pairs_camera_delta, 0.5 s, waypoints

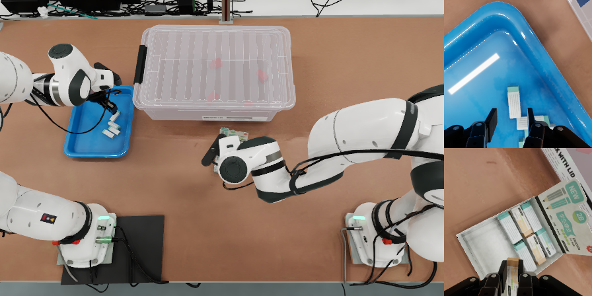R 46 47 1012, 5 -3 100, 55 -83 -5, 18. L -465 -160 1099, 2 35 94, 82 54 -22, 42. Camera 1040, -1 -35 -94

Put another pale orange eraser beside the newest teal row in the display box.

R: position x=-18 y=-5 z=+4 rotation rx=+4.8 ry=+1.8 rz=-18.7 grip=-18 | L: position x=+0 y=+1 z=+2 rotation rx=-0.2 ry=+0.7 rz=-0.8 grip=-1
